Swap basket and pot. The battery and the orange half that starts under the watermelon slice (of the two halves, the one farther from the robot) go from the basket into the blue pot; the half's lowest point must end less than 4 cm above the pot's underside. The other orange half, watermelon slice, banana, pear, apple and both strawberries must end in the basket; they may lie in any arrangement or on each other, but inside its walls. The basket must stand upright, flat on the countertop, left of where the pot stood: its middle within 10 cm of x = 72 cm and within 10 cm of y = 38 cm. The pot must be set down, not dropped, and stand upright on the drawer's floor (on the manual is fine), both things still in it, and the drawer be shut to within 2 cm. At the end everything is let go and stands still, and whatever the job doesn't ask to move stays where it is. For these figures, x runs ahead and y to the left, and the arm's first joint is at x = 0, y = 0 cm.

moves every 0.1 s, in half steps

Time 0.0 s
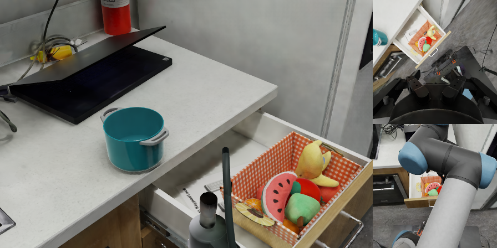C536 R580563382501600499600499504085

R493514512501514498500
R487528527501528498500
R478554547501552496500
R472568558501564496500
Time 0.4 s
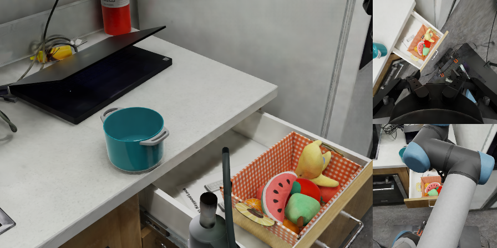C536 R577569388502600500598498482085

R467578564502574494500
R467578564501572496500
R468578563501574496500
R468580563501574496500
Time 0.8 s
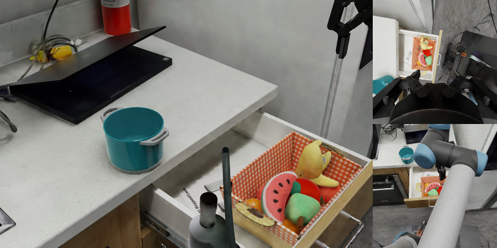C536 R571582401504600500579497439085

R468580563500574494500
R467580564500572494500
R467580564500574494500
R467578564502574494500
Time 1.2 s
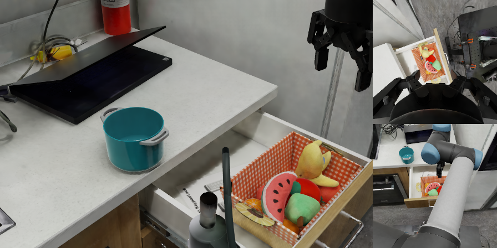C536 R565596413508600498542495410085

R467578564502574494500
R465578564501572496500
R466580560501574496500
R469582559501574496500
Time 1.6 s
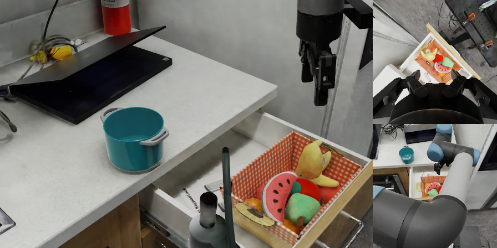C536 R559610425509600496496496400085

R471584553502574494500
R473588549502572494500
R477590543502572494500
R479592539501572496500
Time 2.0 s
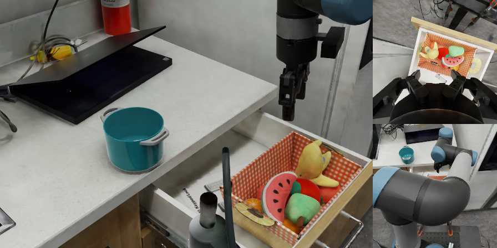C536 R554626434509599493451499413085

R485578528501558496500
R488562519501546498500
R496532509499522497500
R499516504498510499500
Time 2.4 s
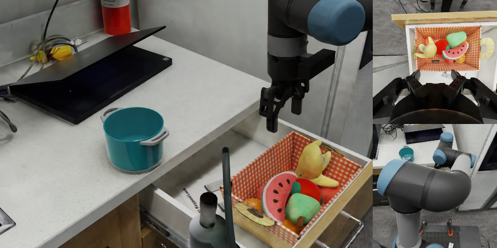C536 R552635437509599492431500428085

R503504499
R501504498
R503504499
R503504499
R503504497
R501502498
hold
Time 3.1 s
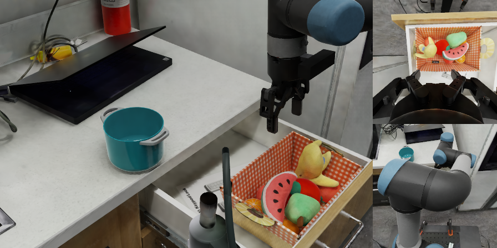C536 R552635437509599491431500428085

hold
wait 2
R504526495500500500477
R505550491500500500477
R509580488500500500478
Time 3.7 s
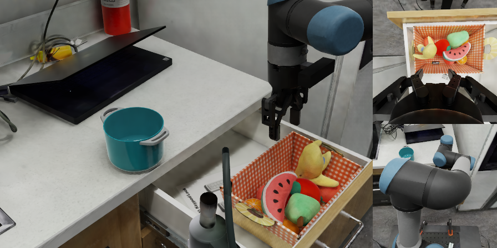C536 R553639436509599491431500428069

R509592488500498500493
R509600488
R507598492
R507592494
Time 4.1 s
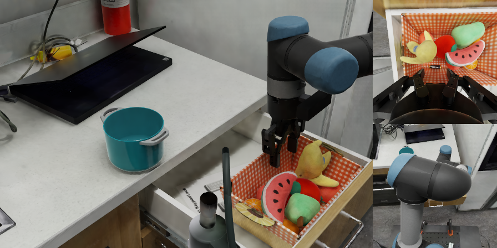C536 R554656435509599491431500427062

R507586494
R506566496
R505548498
R503536497
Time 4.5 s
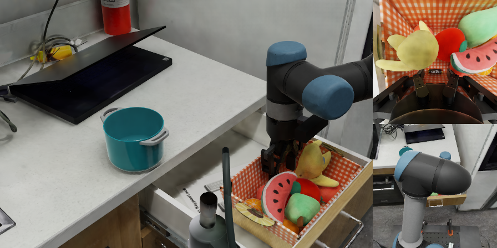C536 R555670434509599491431500427062

R503536497
R503524497
R503510499
R501502498500500500460
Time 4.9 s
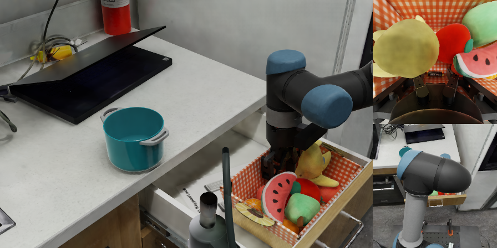C536 R555673434509599491431500427062

R500500500500500500460
R500500500500500500460
R502500501500500500460
R500500500500500500460
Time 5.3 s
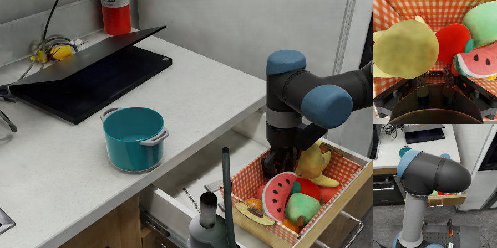C536 R555674434509599491431500427046

R500500500500500500460
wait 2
R500476500
R500450500
R499420502
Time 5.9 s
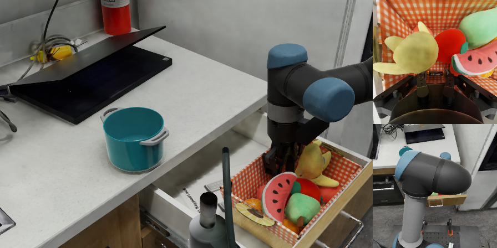C536 R555670433509599491431499427046

R499406502
R499382504
R499366504
R489354502
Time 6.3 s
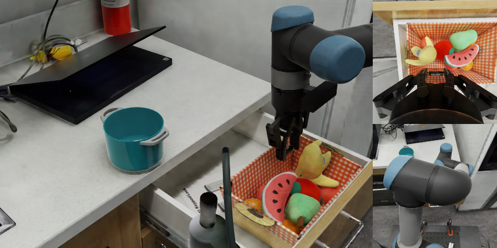C536 R555648433509599491431499427046

R477354498
R442370489504486501490
R414386480505472504490
R382414472504462506490
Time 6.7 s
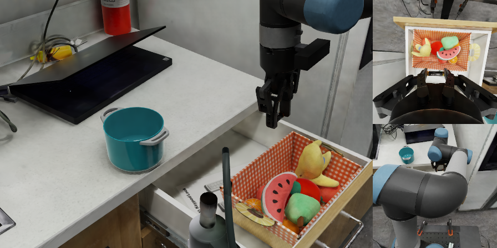C536 R544626431509599493439500420046

R373428469502462507490
R365440466502462507490
R367440466502462507490
R365448466504460506490
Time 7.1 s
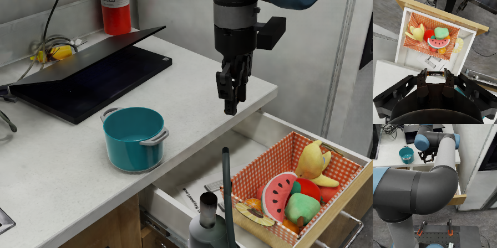C536 R521614425506600496460499408046

R364454465502460505490
R359468461502460505490
R356478462502462507490
R360494464502462507490
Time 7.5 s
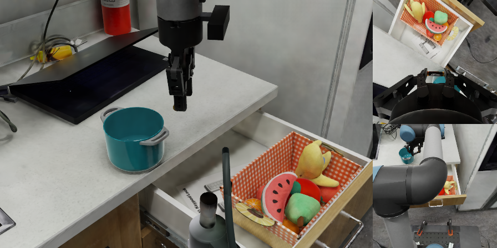C536 R495608419503600499484499401046

R364502465502464505490
R394506470501470503490
R418506475501478503490
R460504487499488502490
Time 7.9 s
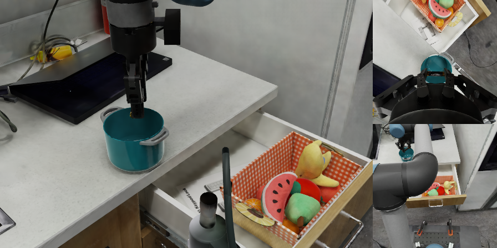C536 R477609414501600500501500400046

R479502492
R497500497
hold
hold
R494518500
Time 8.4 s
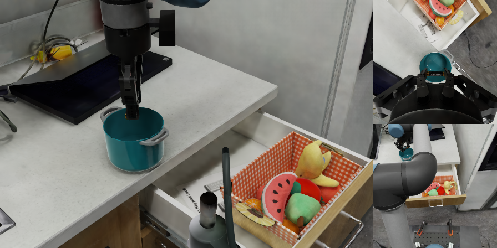C536 R476609414500600500502500400046

R494534500
R494552500
R496558499
R498554499
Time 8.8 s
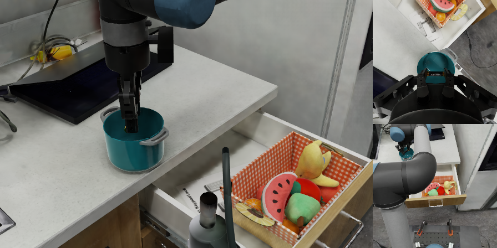C536 R475618414500600500503500400046

R499546497
R499536497
R499532497
R501520498
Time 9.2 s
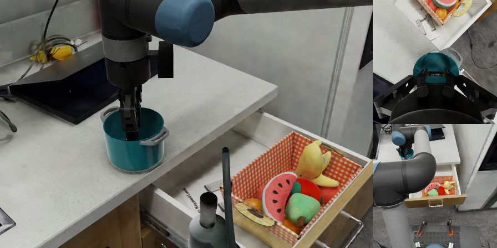C536 R475624414500600500503500400046

R501512498
R501504498500500500514
R501504498500500500507
R501504498500500500507
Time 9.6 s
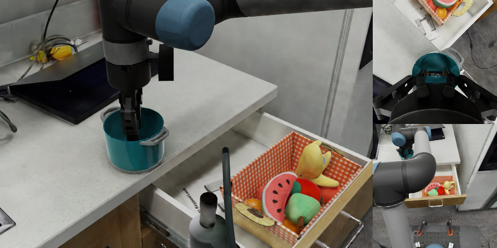C536 R475625414500600500503500400052

hold
hold
hold
hold
R498474499
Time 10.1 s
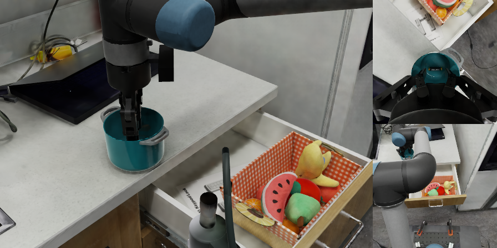C536 R475625414500600500503500400053

R498450499
R510412497503482499500
R520392497503462497500
R567420487506448496500
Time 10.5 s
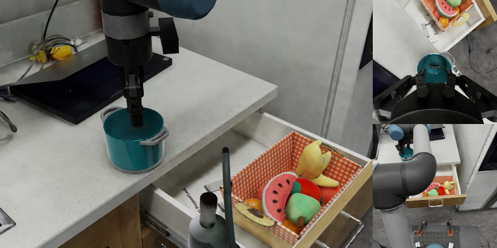C536 R478611413502600501517500401053

R608464481506448496500
R639506474506448496500
R635514477504448495500
R632534473505450493500
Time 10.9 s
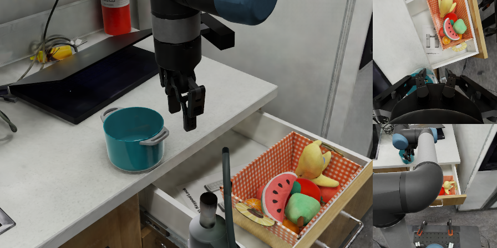C536 R501612408504600504549502413053

R628544472506452496500
R623556470506452496500
R620562471506452496500
R617568470504452495500
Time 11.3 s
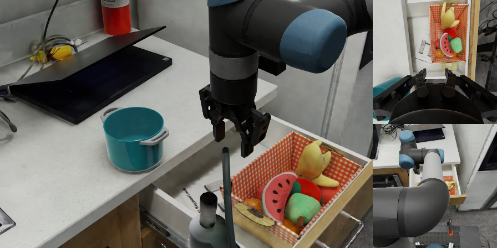C536 R523624401506599509573502432053

R617570470504452495500
R598580478504452495506
R584592487507450494506
R549584500504460495506
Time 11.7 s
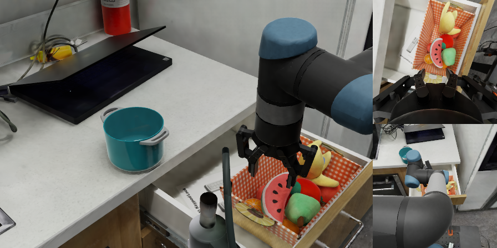C536 R540639397505599513591501458059

R528568506503470497500
R507534509501488498500
R504514506
R502500505
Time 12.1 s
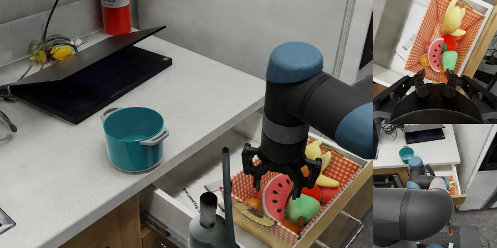C536 R542646398505599514594500466059

R501500503
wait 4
R500524506500504500500
R498550510500510500500
R499566513500510500500
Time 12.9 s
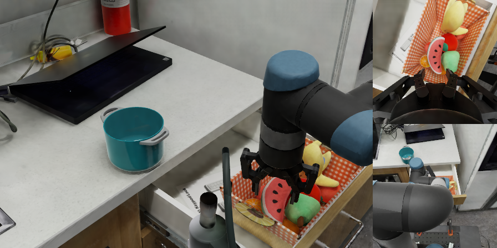C536 R542651399506599514593500463059

R503564510500506500500
R503554508
R504546506
R503538503
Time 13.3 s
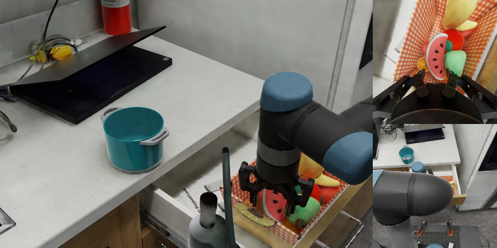C536 R542660401506599514592500462059

R505536504
R504524501
R504512500
R503504497500500500460
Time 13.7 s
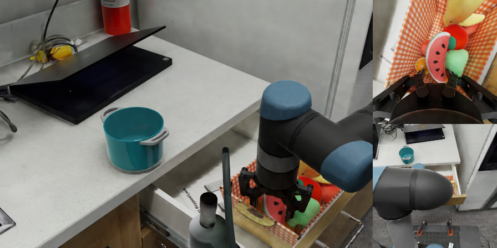C536 R543664401506599514592500462058

R501504496500500500460
R501504498500500500460
R501504498500500500460
R501502498500500500463
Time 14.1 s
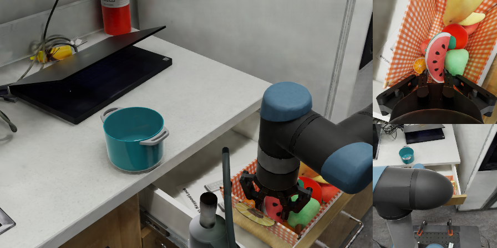C536 R543664401506599515592500462037

R501500498500500500463
R500500500500500500463
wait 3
R500480500
R500460500
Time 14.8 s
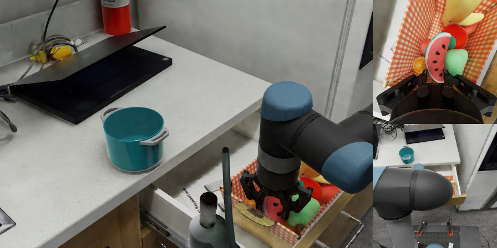C536 R543663401506599514592500462037

R494436510492500503490
R488428521485500507490
R485430544472500513490
R491438557464500516490
